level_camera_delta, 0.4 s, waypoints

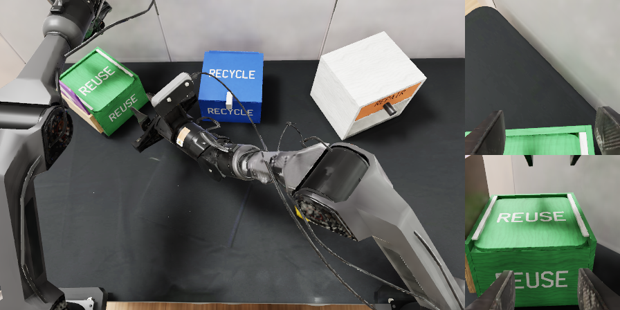R -208 597 417, -74 16 65, 66 -1 75, 39. L -370 559 578, -47 78 40, 66 1 75, 56. Camera 718, -3 90 44, 100 3 0

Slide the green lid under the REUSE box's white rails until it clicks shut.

R500499500501501501501 L493484504503501503499
